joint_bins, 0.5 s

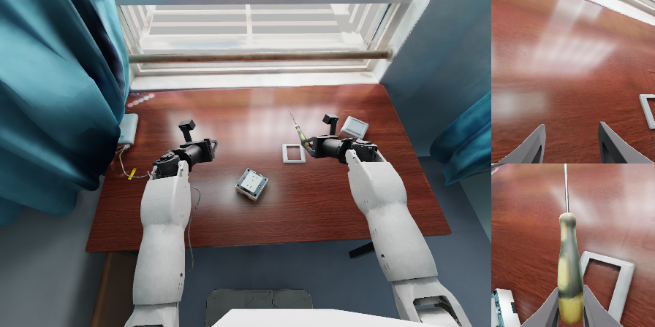R joints -5 -14 7 87 -26 -46 22, 627 -147 114, 58 57 -58, 35 -82 -45, 19. L joints -2 4 3 -94 20 45 13, 614 186 124, 74 -38 -56, -14 -89 43, 43. Torso joints -201. Base. Head 0 61. Camera 158 61 824, 48 0 -88, 0 -100 0

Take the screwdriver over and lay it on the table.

125 131 135 125 114 139 141 16 133 128 125 136 157 130 135 126 128 128 128 128 128 128
